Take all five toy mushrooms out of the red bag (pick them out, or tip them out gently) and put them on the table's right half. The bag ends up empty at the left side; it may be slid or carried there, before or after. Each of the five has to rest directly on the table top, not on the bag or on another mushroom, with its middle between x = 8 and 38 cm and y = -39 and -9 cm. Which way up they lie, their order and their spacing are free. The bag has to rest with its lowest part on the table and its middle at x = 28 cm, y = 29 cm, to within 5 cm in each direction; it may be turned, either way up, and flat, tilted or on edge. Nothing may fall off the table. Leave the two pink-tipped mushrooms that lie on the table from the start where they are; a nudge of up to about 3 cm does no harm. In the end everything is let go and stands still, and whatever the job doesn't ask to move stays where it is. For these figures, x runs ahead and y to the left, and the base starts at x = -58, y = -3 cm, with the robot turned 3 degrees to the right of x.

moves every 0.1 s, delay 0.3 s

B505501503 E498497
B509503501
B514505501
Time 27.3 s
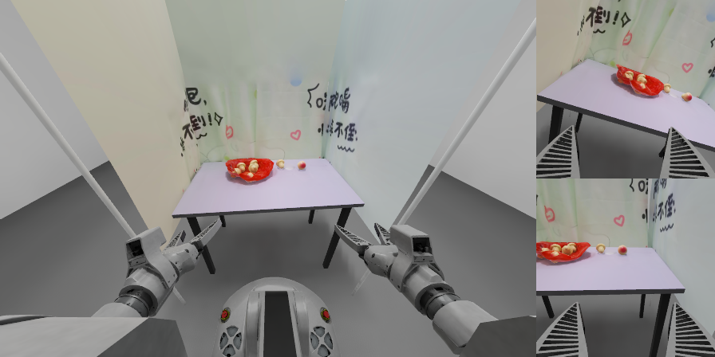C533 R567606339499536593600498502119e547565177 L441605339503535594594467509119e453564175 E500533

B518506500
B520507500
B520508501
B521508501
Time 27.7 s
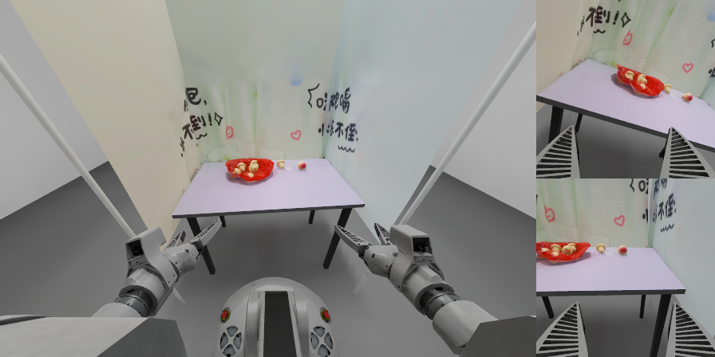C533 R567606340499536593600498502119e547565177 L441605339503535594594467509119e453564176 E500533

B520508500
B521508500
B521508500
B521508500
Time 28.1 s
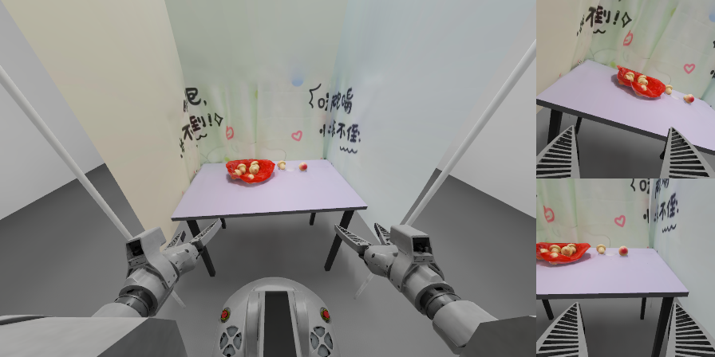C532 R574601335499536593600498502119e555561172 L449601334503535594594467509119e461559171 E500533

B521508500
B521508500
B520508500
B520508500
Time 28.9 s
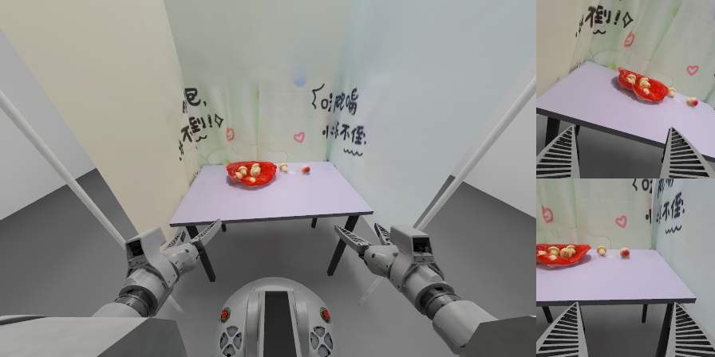C533 R572602338498536593600498503119e554562175 L446602336502535594594467510119e460561173 E500533

B521508500
B521508500
B521508500
B521508500
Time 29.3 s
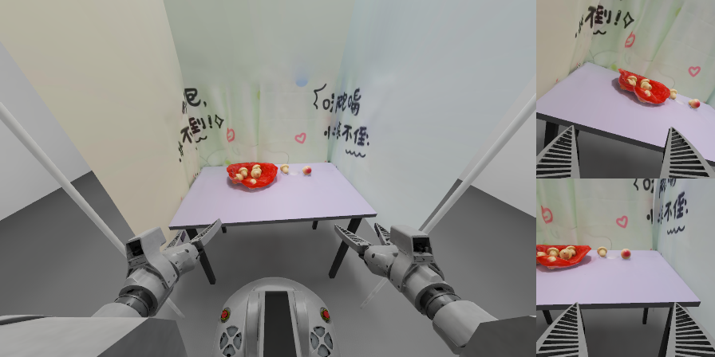C533 R567606338498536593600498503119e548566175 L442605337503535594594467510119e454564173 E500533

B521508500
B520508500
B520508500
B520508500
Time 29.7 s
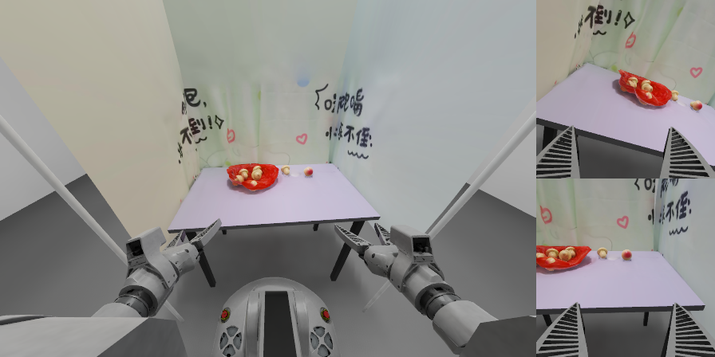C533 R573604334499536593600498501119e552564172 L447603335504535593594467508119e458562171 E500533

B520508500
B521508500
B521509500
B521509500
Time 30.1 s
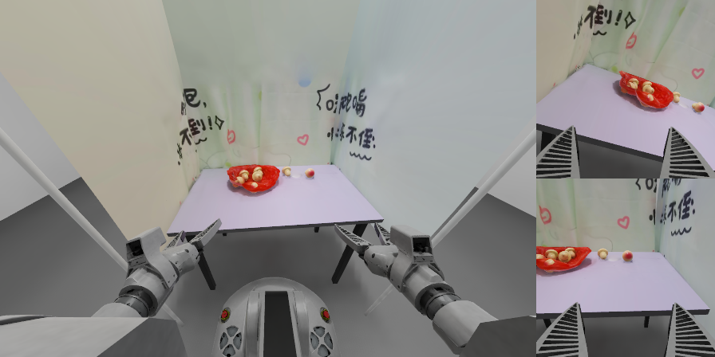C533 R572603336499536593600498502119e553563173 L446603335503535594594467509119e458562172 E500533

B521509500
B521508500
B521508500
B521508500
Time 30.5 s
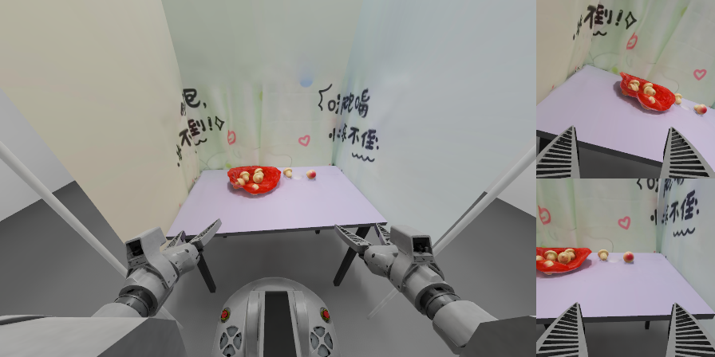C533 R568603336500536593600498501119e547563174 L443602337504535593594467508119e452561174 E500533

B520508501
B520508500
B520508500
B521508500
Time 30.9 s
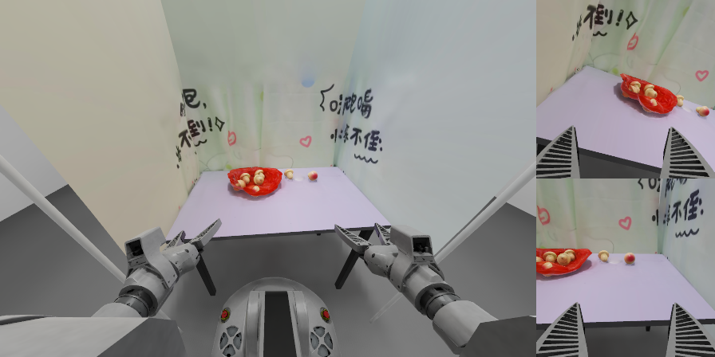C532 R569602339499536593600498502119e549562177 L443601339503535594594467509119e455560175 E500533

B521508500
B521508500
B521508500
B521508500
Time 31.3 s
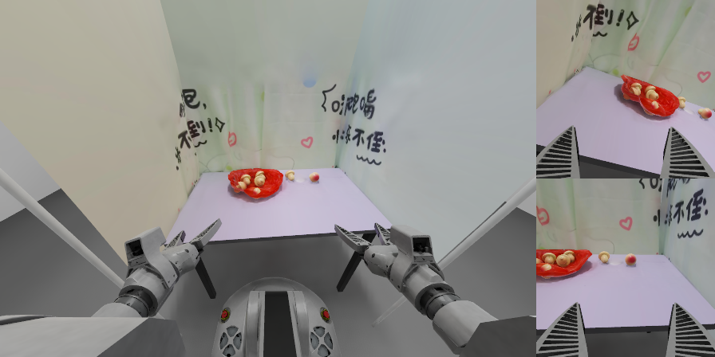C533 R569607337499536593600498502119e550567175 L444607337503535594594467509119e456566173 E500533

B520509500
B520509501
B520509500
B521508500
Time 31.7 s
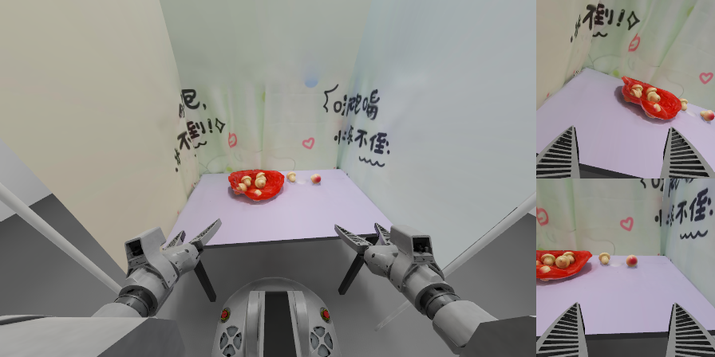C533 R575602334498536593600498503119e557562171 L449602332502535594594467510119e463560168 E500533

B521508500
B521508500
B521508500
B521508500
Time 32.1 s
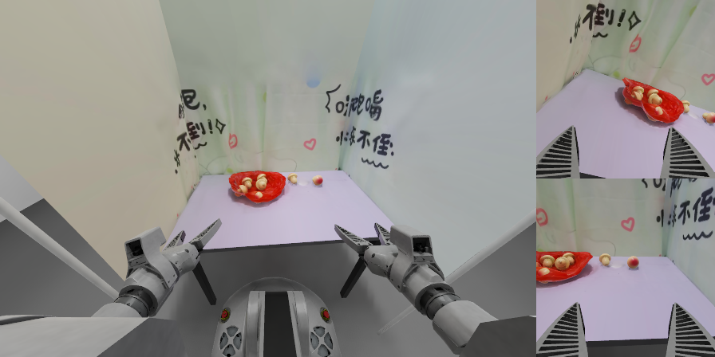C533 R566602334498536593600498502119e547562171 L441602333503535594594467509119e453560170 E500533

B521508500
B520508500
B520508500
B520508500
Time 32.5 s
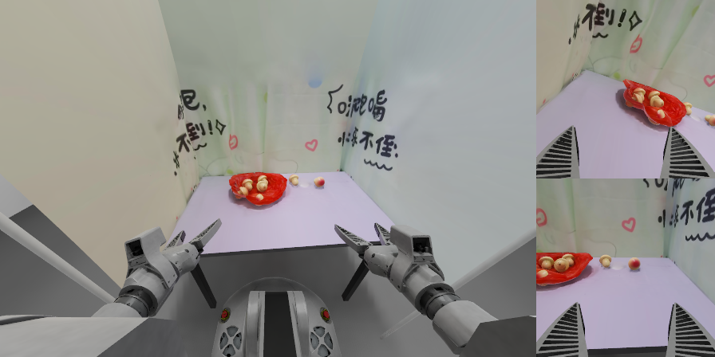C533 R570603333498536593600498503119e552563170 L444603331502535594594467510119e458562168 E500533

B520508500
B521508500
B521508500
B521509500
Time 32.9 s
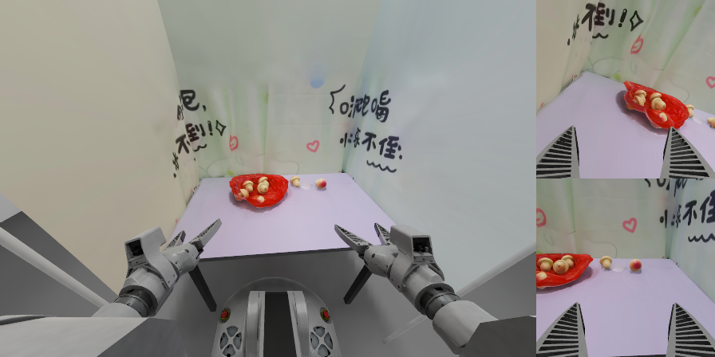C533 R572604340499536593600498502119e552564177 L446604339503535594594467509119e458562176 E500533

B521509500
B521509500
B521508501
B521508500
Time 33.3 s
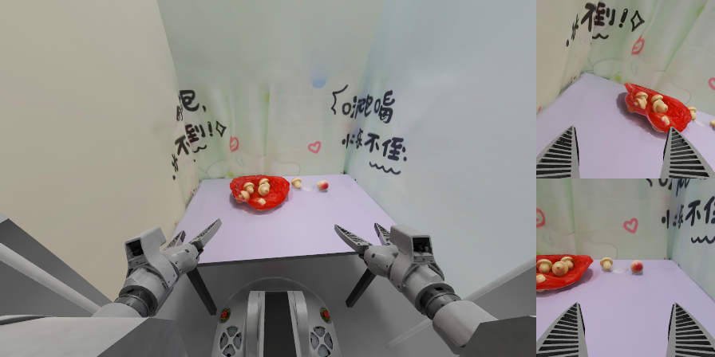C532 R571602337498536593600498503119e553562174 L445602335502535594594467510119e459561172 E500533

B521508500
B520508500
B520508500
B520508500
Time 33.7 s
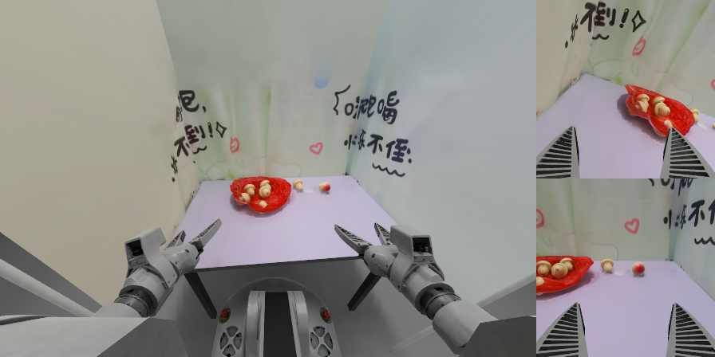C533 R573604337499536593600498502119e553564175 L447604337503535594594467509119e459563173 E500533

B520508500
B521508500
B521508500
B521508500
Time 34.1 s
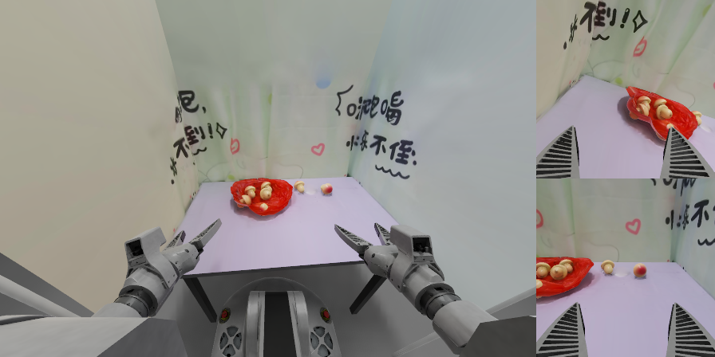C532 R570602337498536593600498502119e551562174 L444601336503535594594467509119e457560172 E500533

B521509500
B521509500
B521509500
B521508500
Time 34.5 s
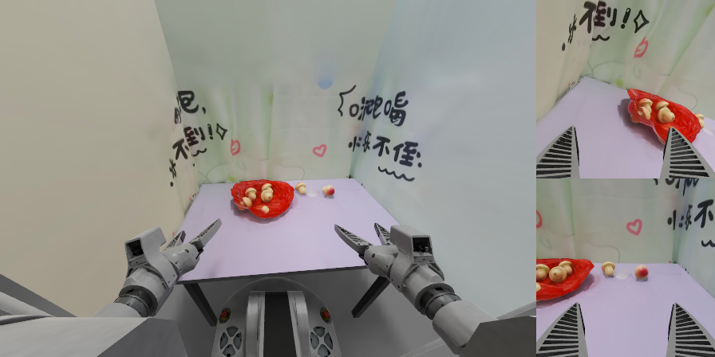C533 R570601335498536593600498502119e551561172 L444601334503535594594467509119e457560171 E500533

B520508500
B520508500
B520508500
B520508500
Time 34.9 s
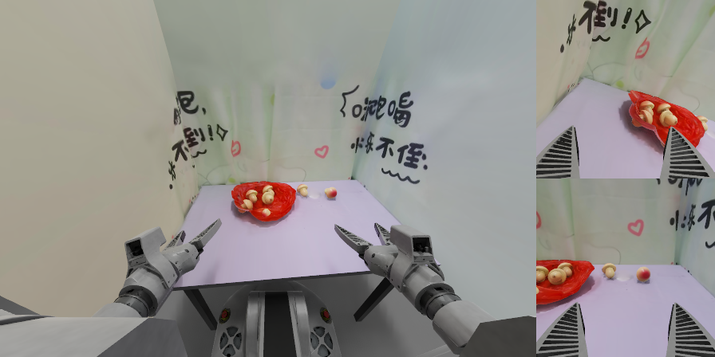C533 R571603335499536593600498501119e550563173 L445602336504535593594467508119e456561172 E500533

B521508500
B521508500
B521508500
B521508500
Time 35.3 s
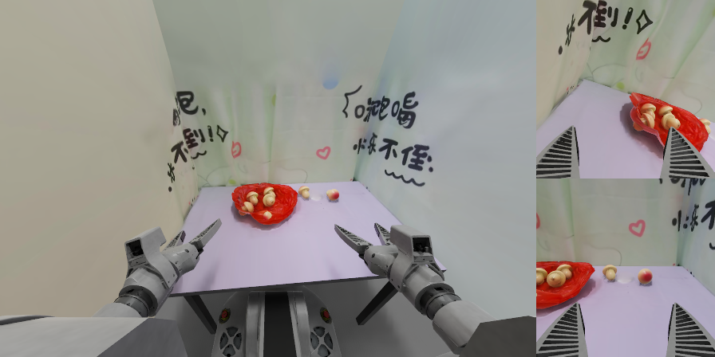C533 R576600337499536593600498502119e556560174 L450599336503535594594467509119e462558173 E500533

B521508500
B521508500
B520509500
B520509500
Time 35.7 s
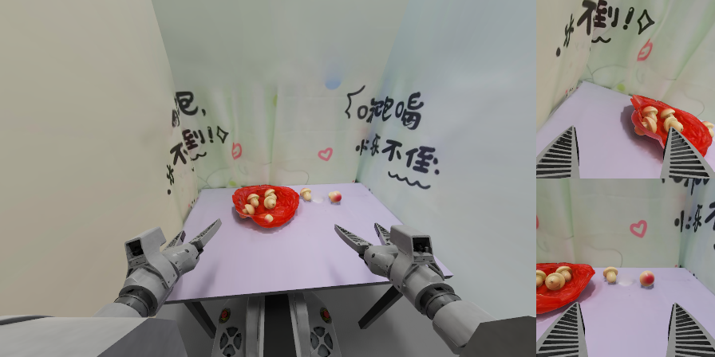C533 R571601335498536593600498502119e552561173 L445601335503535594594467509119e458559171 E500533

B520509500
B521508500
B516506500
B512505500
